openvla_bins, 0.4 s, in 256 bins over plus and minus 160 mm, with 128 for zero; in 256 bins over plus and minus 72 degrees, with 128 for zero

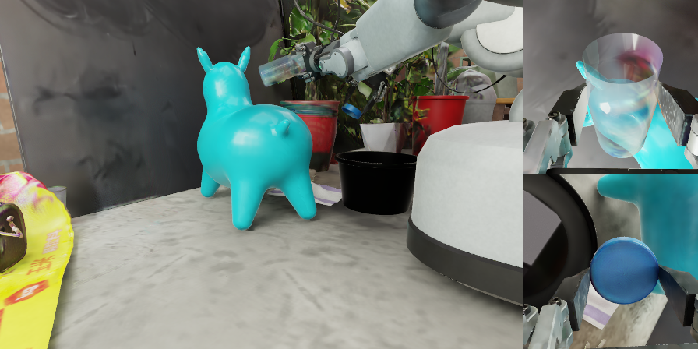R 261 -187 960, -54 84 4, -84 -53 -14, 58. L 91 -304 937, -37 -22 90, 33 87 35, 53. Camera 295, 0 -98 -20

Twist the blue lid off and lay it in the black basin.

155 164 135 118 133 102 45 131 123 127 125 132 123 34
